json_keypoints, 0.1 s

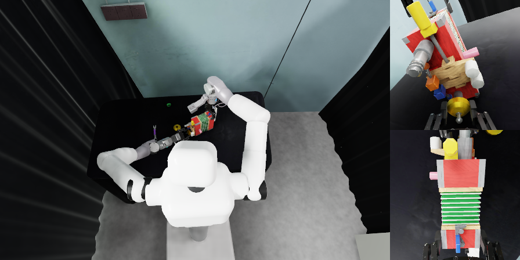R 536 -90 159, 0 0 -100, 88 48 0, 60. L 469 50 34, 54 -80 -25, -81 -43 -40, 38. Camera -193 4 1278, 48 0 -88, 0 -100 0
{"right": {"points": [536.2, -89.5, 279.4, 501.1, -108.7, 159.4, 571.4, -70.4, 159.3]}, "left": {"points": [404.0, 146.5, 63.7, 445.5, 37.8, 22.4, 493.0, 62.8, 45.5]}}

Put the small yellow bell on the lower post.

{"right": {"points": [536.3, -89.6, 279.4, 518.9, -99.1, 159.4, 553.7, -80.2, 159.4]}, "left": {"points": [404.1, 146.1, 63.7, 440.5, 34.7, 19.9, 498.2, 65.2, 47.9]}}
